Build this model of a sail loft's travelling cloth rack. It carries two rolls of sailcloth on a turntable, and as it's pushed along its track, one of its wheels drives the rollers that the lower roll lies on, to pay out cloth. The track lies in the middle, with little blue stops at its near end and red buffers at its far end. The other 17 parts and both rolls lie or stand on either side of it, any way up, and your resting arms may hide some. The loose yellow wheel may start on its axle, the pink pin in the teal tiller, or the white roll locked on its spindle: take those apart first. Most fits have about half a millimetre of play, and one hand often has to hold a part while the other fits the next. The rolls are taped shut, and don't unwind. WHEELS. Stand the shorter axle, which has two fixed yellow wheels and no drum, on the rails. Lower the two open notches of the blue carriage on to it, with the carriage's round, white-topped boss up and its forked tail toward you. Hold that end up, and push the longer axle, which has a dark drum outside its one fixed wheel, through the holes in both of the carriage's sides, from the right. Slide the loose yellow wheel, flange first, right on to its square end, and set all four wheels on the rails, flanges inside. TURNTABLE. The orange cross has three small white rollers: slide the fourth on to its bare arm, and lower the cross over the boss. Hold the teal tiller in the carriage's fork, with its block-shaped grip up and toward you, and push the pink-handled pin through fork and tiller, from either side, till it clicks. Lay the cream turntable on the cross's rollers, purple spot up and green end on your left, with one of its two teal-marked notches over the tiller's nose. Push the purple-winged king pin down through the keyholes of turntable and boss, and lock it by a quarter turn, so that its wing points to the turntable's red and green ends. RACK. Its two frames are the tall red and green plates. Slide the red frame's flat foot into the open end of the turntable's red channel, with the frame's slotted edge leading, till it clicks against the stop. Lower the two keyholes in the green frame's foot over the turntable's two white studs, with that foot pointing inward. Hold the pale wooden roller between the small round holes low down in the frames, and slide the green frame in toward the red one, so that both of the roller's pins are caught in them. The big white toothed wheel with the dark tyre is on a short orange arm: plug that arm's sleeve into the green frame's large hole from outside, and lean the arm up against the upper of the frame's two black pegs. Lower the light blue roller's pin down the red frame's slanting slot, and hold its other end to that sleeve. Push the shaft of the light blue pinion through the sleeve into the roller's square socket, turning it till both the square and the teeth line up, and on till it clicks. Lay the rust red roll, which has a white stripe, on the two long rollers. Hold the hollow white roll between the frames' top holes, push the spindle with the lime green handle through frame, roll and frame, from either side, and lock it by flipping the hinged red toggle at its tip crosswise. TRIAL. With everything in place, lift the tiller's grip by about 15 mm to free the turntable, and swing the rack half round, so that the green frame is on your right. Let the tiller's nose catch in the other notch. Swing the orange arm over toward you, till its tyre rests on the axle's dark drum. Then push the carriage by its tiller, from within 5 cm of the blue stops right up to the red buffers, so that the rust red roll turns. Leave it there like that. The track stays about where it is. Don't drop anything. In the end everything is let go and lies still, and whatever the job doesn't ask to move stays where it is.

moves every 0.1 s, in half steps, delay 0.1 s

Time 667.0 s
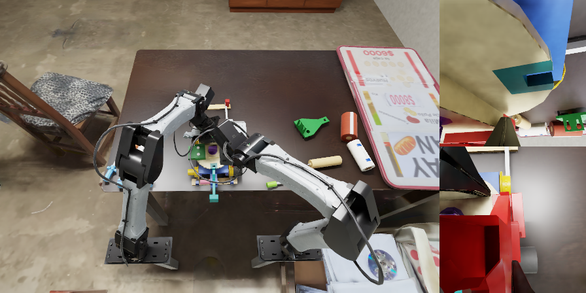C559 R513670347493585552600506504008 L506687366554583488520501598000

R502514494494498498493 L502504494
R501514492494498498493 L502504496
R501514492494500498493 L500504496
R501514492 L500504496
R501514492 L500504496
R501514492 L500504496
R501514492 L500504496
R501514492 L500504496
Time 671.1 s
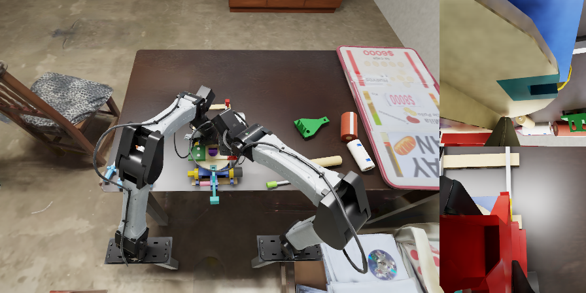C559 R513670355493585552600506504008 L506687363555582485521503598000

R502512498
R502512498
R501502492498502500493
R501490486498504502493
R502490468
R503492450
R506492435
R509494425 L500500506
R514492437 L502500506
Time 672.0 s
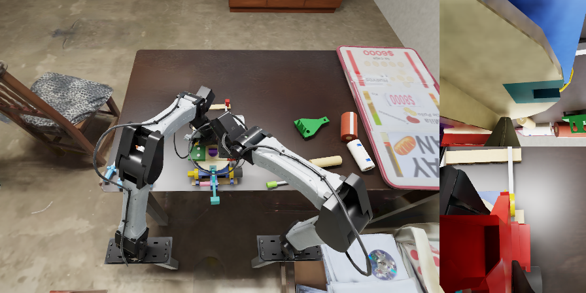C559 R511670350491585552600507505008 L506687363554583485521504598000

R518492445 L502500506
R519492449500506500493 L502500506
R519492449 L502500506
R519492455 L502500506
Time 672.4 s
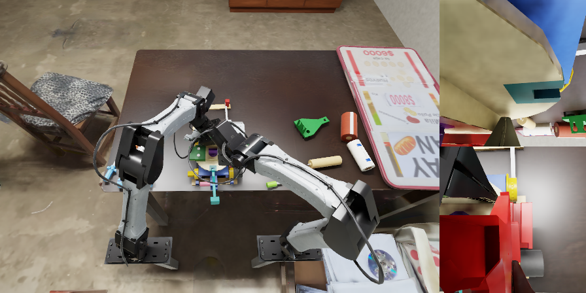C559 R511670344491585551600508505008 L506687363554583484521504598000

R520494461 L502500506
R520498463 L502500506
R518498465 L502500506
R518500469 L502500506
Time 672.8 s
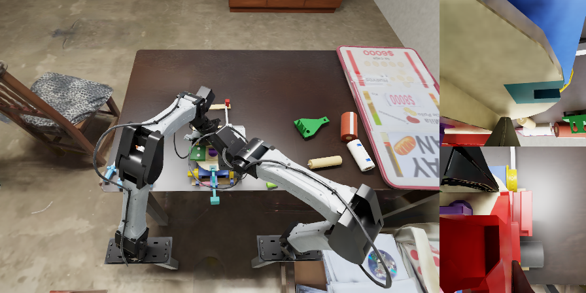C559 R512670341491585552600508504008 L506687363554583484521504598000

R516504473 L502500506
R519506477 L502500506
R519510479 L502500506
R519510479 L502500506
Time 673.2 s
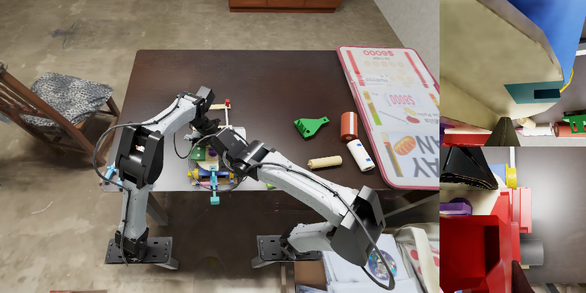C559 R512670341491585552600509504008 L506687363554583484521504598000

R517508479498504496493 L502498506
R517510479496504496493 L500498506
R519510479496504496493 L502498506
R517508479496504496493 L502498506
R517508479496504496493 L500500506
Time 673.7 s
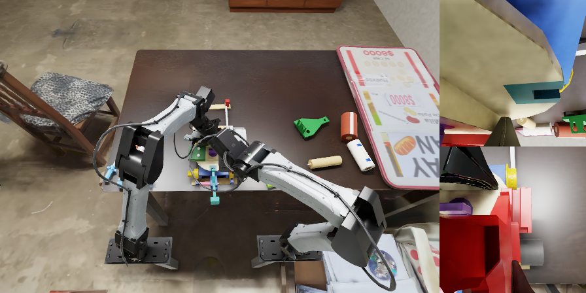C559 R512670341490584553600509503008 L506687363554583484521504598000

R517508481496504496493 L500498506
R517508483496502496493 L502498506
R513508485496500494493 L500498506
R511508487496500494493 L500498506
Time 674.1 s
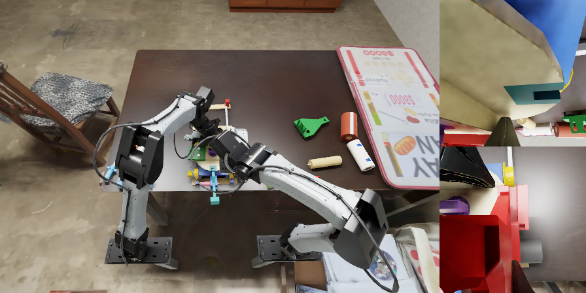C559 R513670340491584553600510502008 L506687363554583484521504598000

R507506492496500494493 L500500504
R507506492496500496493 L500498504
R508506494 L502498504
R506506494 L500498504
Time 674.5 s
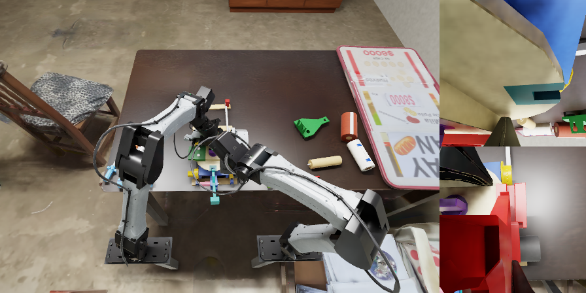C559 R513670339492584553600509501008 L506687363554583485521504598000

R506506494 L500500504
R504506496 L500500504
R504506496 L500498504
R504506496 L500498504
R504506496 L502498504
R504506496 L500498504
R502506496 L500498504
R502506496 L500498504
R502504496
R504504496
R502504496
R502504496
R498502498498500498493
R496498500500504496493
R498498498500504496493
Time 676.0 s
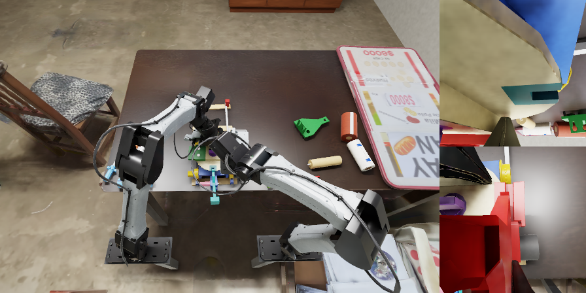C559 R514670339492584553600509501008 L506687363554583485521504598000

R498498498498504496493
R495492508
R493488514506506504493
R493490514506506504493
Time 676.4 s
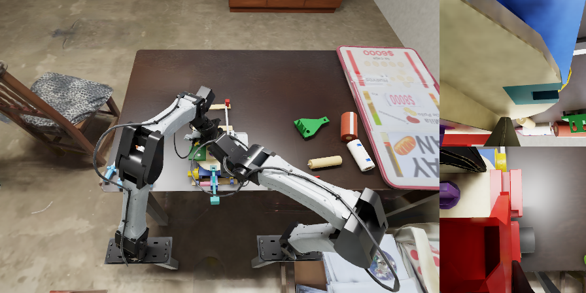C559 R514672337495586550600505501008 L506687363554583485521504598000

R493492514506506504493
R493494514506504504493
R493496514506504502493
R491498515506504502493
R491502517506504502493
R493500516506504502493
R493500516506504504493
R491500515506504504493
R491500515506504504493
R491500515506504504493
R493500514504504504493
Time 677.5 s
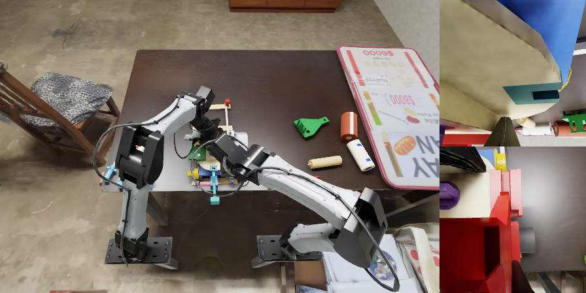C559 R514672337495586551600505500008 L506687363555582485521504598000

R493500514504504504493
R493500512
R493500510
R493500510
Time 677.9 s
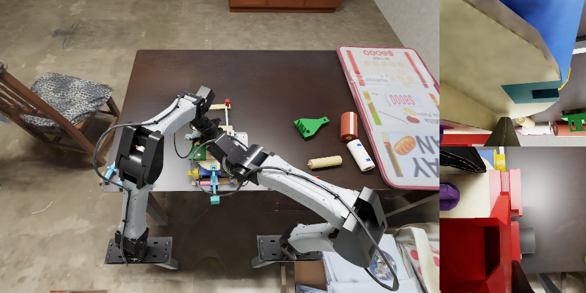C559 R514672338495586551600505500008 L506687363555582485521503598000

R493500510
R493500510
R493500510
R493500510
R493500510
R493500510
R493500510
R495498508502500502493
R496498506
R497498510
R497498512500498502493
R497496516
R497496518
R497496520
R495496522500498504493
R496496524
R496498526 L500504496
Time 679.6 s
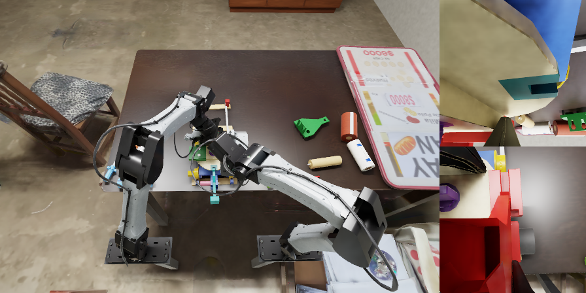C559 R514672338495586550600506501008 L506687364555582486521503598000

R496498526 L500504496
R494498528 L500504496
R494500530 L500504496
R494498534 L500504494
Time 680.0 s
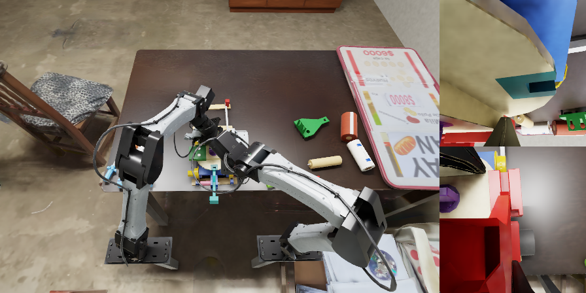C559 R515672339494587550600506501008 L506687364555583487521502598000

R494498536 L499504492
R492496539506500504493 L499504492
R492496535506500504493 L499504492
R494498530506500504493 L499504492
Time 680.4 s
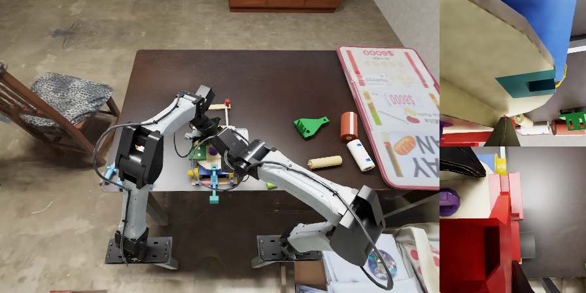C559 R515672340494587549600506501008 L506687364555583487521502598000

R494498528 L499502492
R494498528 L499504492
R494500526 L499504492
R494500526 L500502494
R494500526 L500502494
R494500526 L500502494
R494500526 L500502494
R494500526 L500502494
R494500526 L500502494
R494500526 L500502494
R494500526 L500502494
R495498520504498502493 L500502494
R497498514 L500502494
R497496510504494502493 L500502494
R498496504502494502493 L500502494
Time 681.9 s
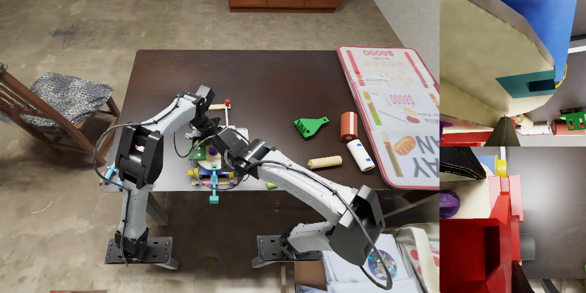C559 R515672341494587549600506502008 L506687364555583486521502598000

R500496502502494502493 L500502496
R500494504502494504493
R498494506502494502493
R499494510504496502493
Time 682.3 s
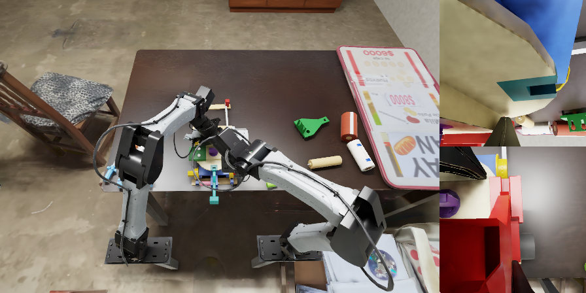C559 R515672340493587549600506503008 L506687363555582485521503598000

R499494512
R499494512
R499494512
R497494512
R499494512
R499494512
R499494512
R499494512
R499494512
R499494512
R499494512
R499494512
R499494512
R497494512
R497496510502498502493
R497498508502500502493
R495496512
R495496516
R495496520
R496494524
R494494528
R494494532
R494494534
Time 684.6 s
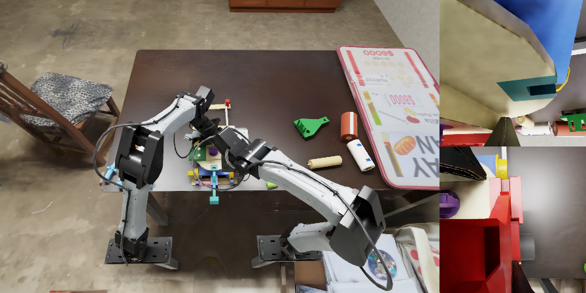C559 R515672341493587548600506503008 L506687364555583486521503598000

R494496536
R494496534506500504493
R494496532506500504493
R494496530506500504493
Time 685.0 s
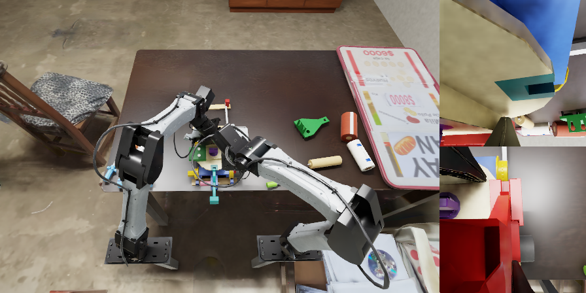C559 R515672342493588548600506504008 L506687364554583486521503598000

R494496528506500502493
R494496528506500502493
R494496526506500502493
R494496526506500502493
R494496526506500502493
R494496526506500502493
R494496526506500502493
R494496526506500502493
R494496526506500502493
R494496526506500502493
R495496516
R497496508
R498496506
R499494508506500502493
R499492512508502503493
R497490514510500503493
R495488514512500503493
R495486516514500503493
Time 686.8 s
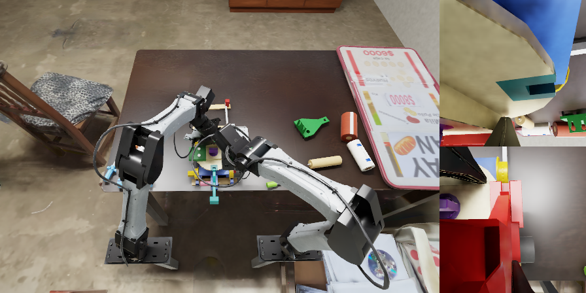C559 R515672342493587548600506504008 L506687364554583486521503598000

R495484520516500503493
R496484524516502503493
R498484528516502503493
R498484530514502503493
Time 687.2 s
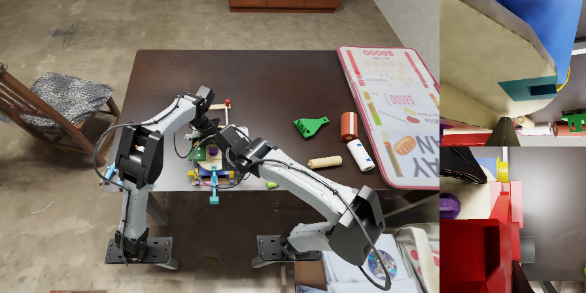C559 R515672342492587549600507504008 L506687363554583486521503598000

R496484532514502503493
R496484532514502503493
R496484532514502503493
R496484532514502503493
R496484532514502503493
R496484532514502503493
R496484532514502503493
R496484532514502503493
R496484532514502503493
R496482532514502503493
R496484532514502503493
R496484532514502503493
R496484532514502503493
R496484532514502503493
R498490526512502505493
R499498522510500507493
R499500522511500509493
R497500522508500507493
R498498524508500507493
R494498524508500501493
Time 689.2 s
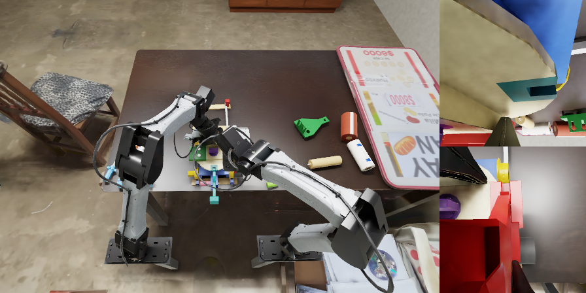C559 R515672341491586550600509504008 L506687364555583486521503598000

R489496523508498497493
R494496526508500499493
R496496530508500505493
R494494530510500503493
R492496529508500501493
R492496529506500502493
R494496530
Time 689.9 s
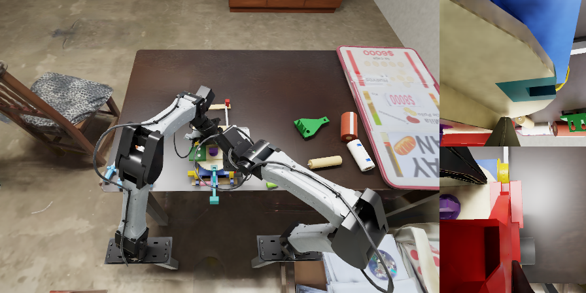C559 R515672342491586550600508504008 L506687364555583486521503598000

R494494530
R494492530506500502493
R494492528506500502493
R494492528506500502493
R494494526506500502493
R496496524
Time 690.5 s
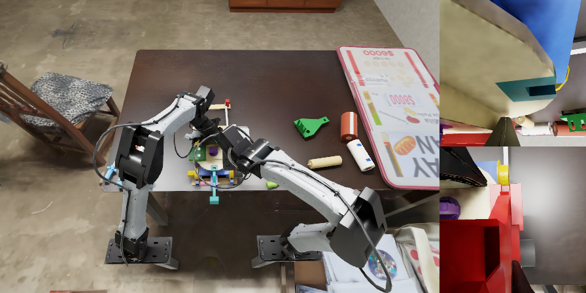C559 R515672342491586550600508504008 L506687364555583486521503598000

R496496524
R496496524
R496496524
R496496524
R496496524
R496496524
R496496524
R496496524
R495498518
R498500506502500500493
R500500500500500500493
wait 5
R498500504
R497498508504500502493
R497498512
R497498516506500504493
R495498520508498501493
R493498522508498499493
R494498526508500501493
R496498530508500503493
R496498532508500501493
R494498534508500501493
R494498534508500501493
R494496534508500501493
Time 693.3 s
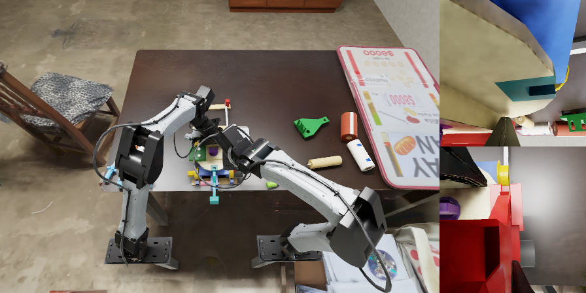C559 R515672343491586550600508505008 L506687364555583486521503598000

R494494534510500503493
R494494534510500503493
R494494532510502503493
R494496532508502501493
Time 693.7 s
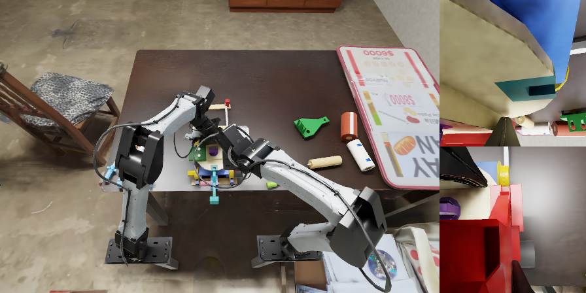C559 R515672343491586550600508505008 L506687364555583486521503598000

R494496532508502501493
R496496532508502501493
R496492532510502503493
R494492532510502503493
R494494532510502503493
R494496532508502501493
R494496532508502501493
R497498516504500502540
R500496500502500500540
R500500500500500500540
R498502498498498500540
R498502498498498500540
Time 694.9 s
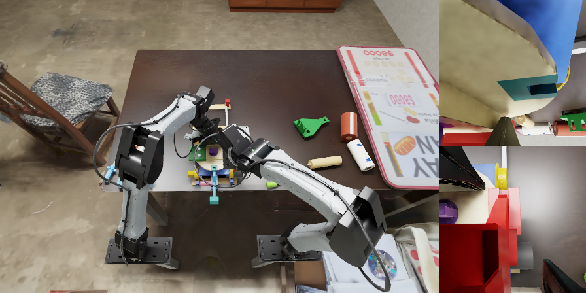C559 R515672343492586550600507504071 L506687363555582485521503598000

R498502498498498500526
R495490490498498502510 L495494514504498502500
R493476482 L490490529506496504500
R496462474498496502500 L478472533508496503500
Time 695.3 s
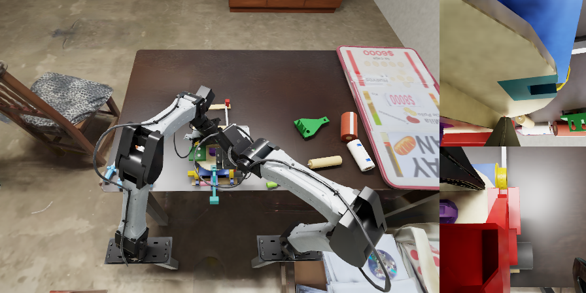C559 R516672342492587549600506504097 L506687363555582485521503598000

R496448474 L469456540510496505500
R509438481500488502500 L465456542510496503500
R519432489498480502500 L465460544512496503500
R532428494494462504500 L469476544514496503500
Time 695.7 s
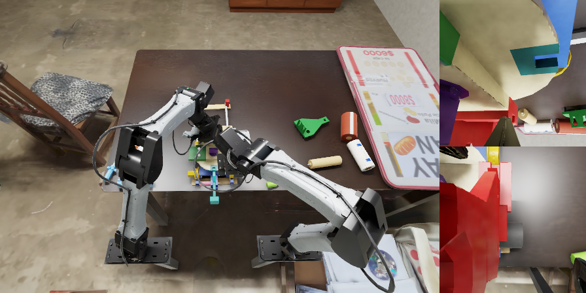C559 R520672336498591541600499508097 L504681363553583483522506597000

R538426498492444506500 L477486542514496501500
R534420496497428510500 L485492541516498501500
R520410499503416518500 L487492545518496501500
R508402499514410527500 L487492547518496501500
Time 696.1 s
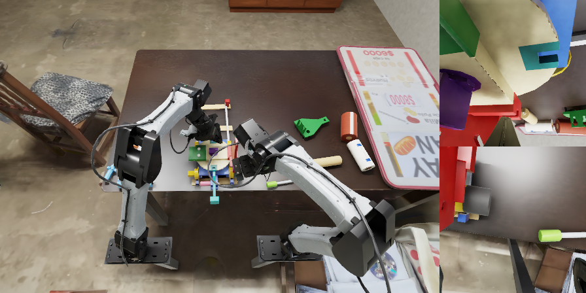C559 R533670330496598521596498529097 L503681362553583481522508597000

R504400498520406531500 L487492547518496501500
R494402498528404534500 L489492545518496501500
R484404501534404538500 L492498537514498501500
R462428529535402546500 L498502524510498501500
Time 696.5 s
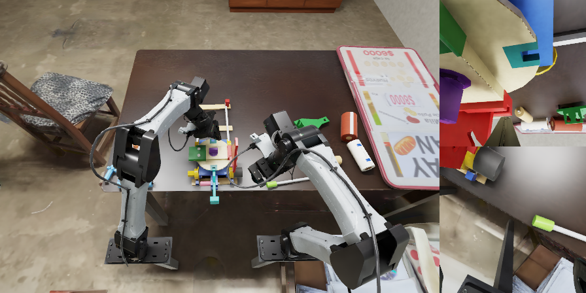C559 R539665324479597509580512559097 L501679366553584486520504598000

R441450554536402554500 L501504516508500499500
R423482587536402566500 L503502510
R413506610539406576500 L502502504
R418512624551418583500
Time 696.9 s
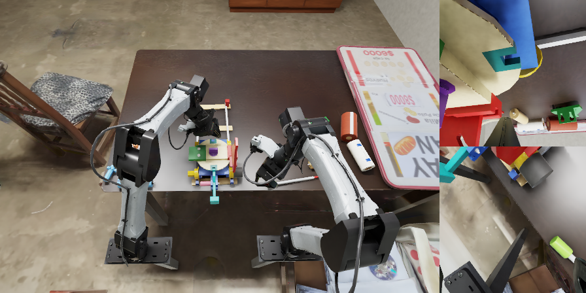C559 R534669326455588487546535581097 L501679368553584489520500598000

R424514629562432588500
R438512626572446588500 L500502496
R450514619574458585500 L500502496
R461512613577470581500 L500502496
